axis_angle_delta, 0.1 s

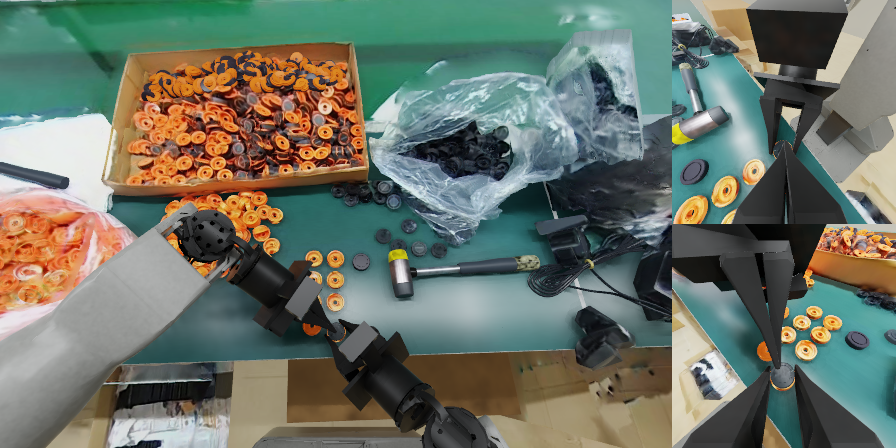R 399 19 15, 61 62 -49, 71 -70 -1, 27. L 404 33 45, -46 -73 -50, -85 53 1, 0. Camera 345 23 547, 40 0 -92, 1 -100 0

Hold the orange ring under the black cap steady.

right position: 0.0 0.0 0.0; gripper: 2.1
left position: 0.0 0.0 0.0; rotation: 0.65 0.50 0.57 0.1
